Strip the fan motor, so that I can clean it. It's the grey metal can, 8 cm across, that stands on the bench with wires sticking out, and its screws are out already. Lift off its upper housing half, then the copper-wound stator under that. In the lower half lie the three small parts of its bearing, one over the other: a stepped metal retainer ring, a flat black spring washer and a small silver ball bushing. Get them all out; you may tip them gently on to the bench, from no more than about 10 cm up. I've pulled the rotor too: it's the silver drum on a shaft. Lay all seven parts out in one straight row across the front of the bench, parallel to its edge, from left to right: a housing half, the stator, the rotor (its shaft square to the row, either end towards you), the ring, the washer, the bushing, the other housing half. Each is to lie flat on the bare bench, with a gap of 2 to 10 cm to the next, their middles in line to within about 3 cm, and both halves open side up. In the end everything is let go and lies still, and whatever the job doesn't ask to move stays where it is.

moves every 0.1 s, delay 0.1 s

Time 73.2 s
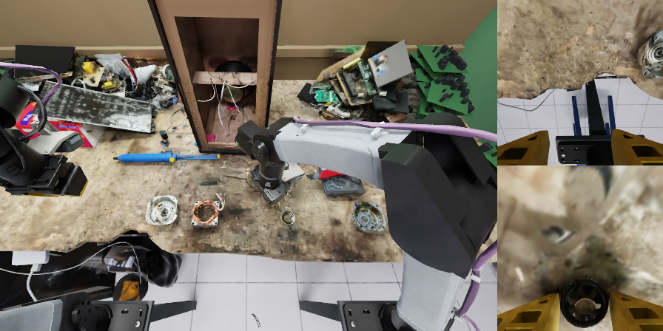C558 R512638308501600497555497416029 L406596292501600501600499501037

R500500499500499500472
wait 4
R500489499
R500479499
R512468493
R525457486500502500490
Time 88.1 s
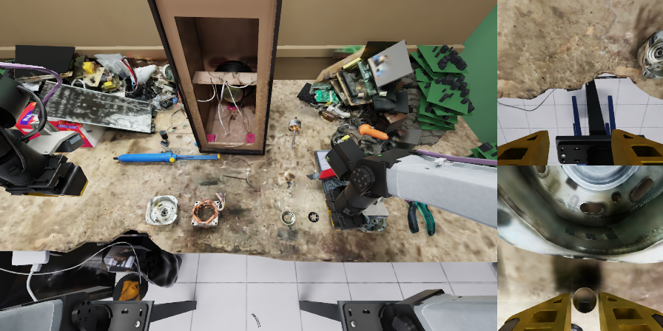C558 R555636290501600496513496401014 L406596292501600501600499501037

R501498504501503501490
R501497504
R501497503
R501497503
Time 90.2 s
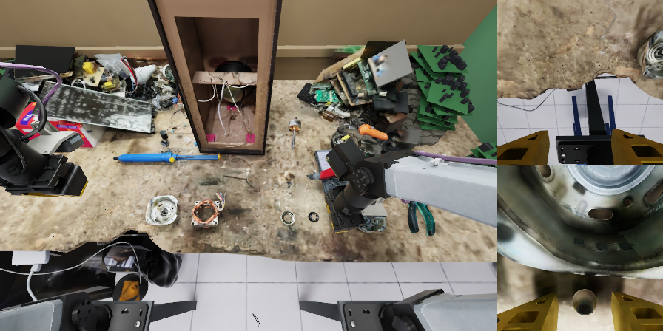C558 R556638291500600498510498401032 L406596292501600501600499501038

R498468500501496499507
R497452500502493499505
R494434506504486498507
R493426506505480496505
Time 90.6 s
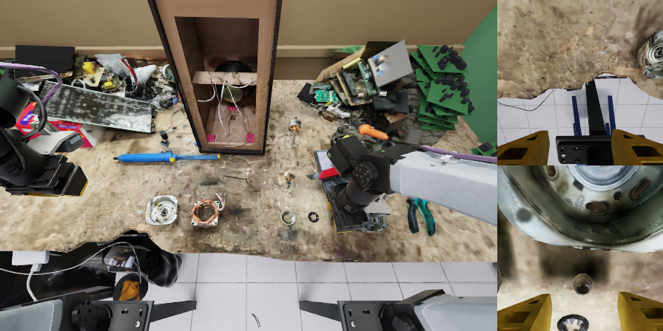C558 R555632291500600498512498401040 L406596292501600501600499501038

R494439507504475494506
R496454508503473492500
R497471512502471491505
R496481519503470491500
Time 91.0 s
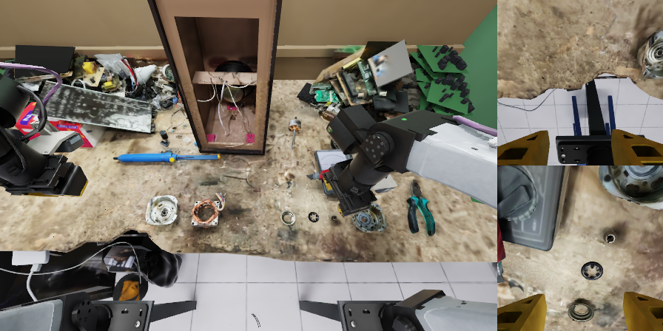C558 R551616297502600505532504405048 L406596292501600501600499501038

R494489524503470491505
R493491527504469491500
R490489531506469492505
R488487535508469493500
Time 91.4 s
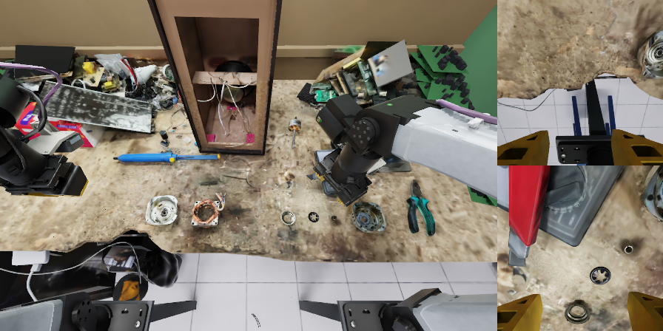C558 R549615303507600507556502417053 L406596292501600501600499501038

R487488540509469493505
R486488545510469494500
R486488551510470494505
R486488555510472495500
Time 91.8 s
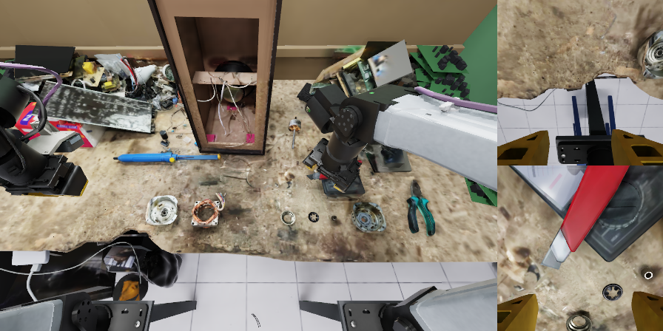C558 R546614313510599512576500435059 L406596292501600501600499501038

R488488550510476496500
R491488550509479496500
R493488552509481496500
R494488557508481496500
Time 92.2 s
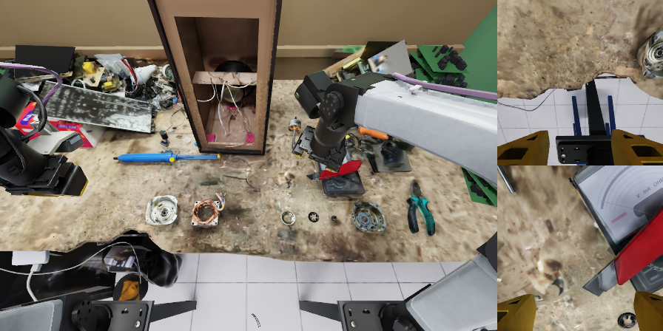C558 R542615326509598518589500454061 L406596292501600501600499501038

R496489545507485497500
R496489544507486497507
R495489545507486497507
R494489553507485497500
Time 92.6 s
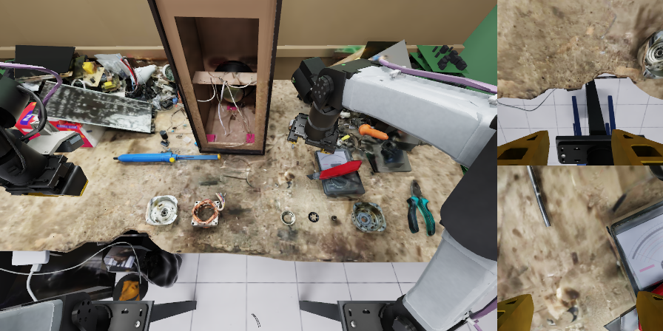C558 R540615339508597523594500466066 L406596292501600501600499501038

R498492540505488497500
R499496536504489497500
R500498533503489496500
R498498536503489497500
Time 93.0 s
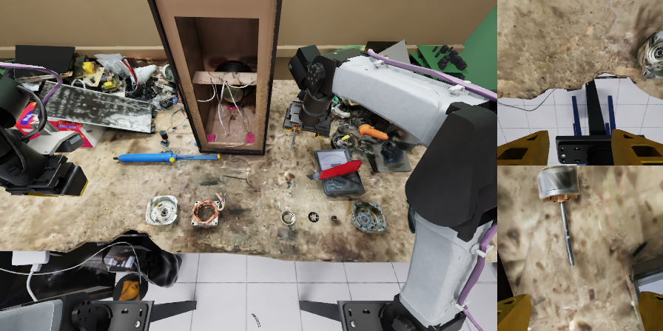C558 R539615352507596527597500475067 L406596292501600501600499501038

R499499531503491497500
R501498523502492498500
R501497518502493498500
R501497516502494499500
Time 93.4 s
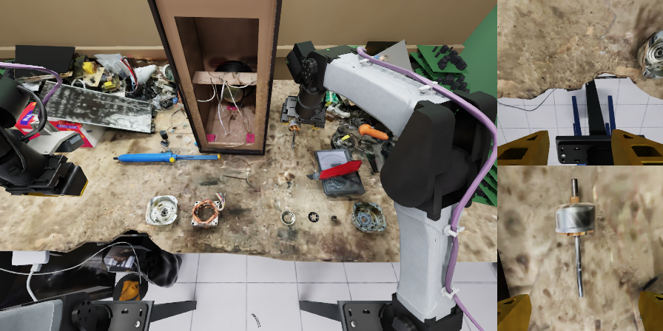C558 R538617360507595529598499481067 L406596292501600501600499501038

R501498515502495499500
R501499514501496499500
R500498514501496499500
R500498513502497500500
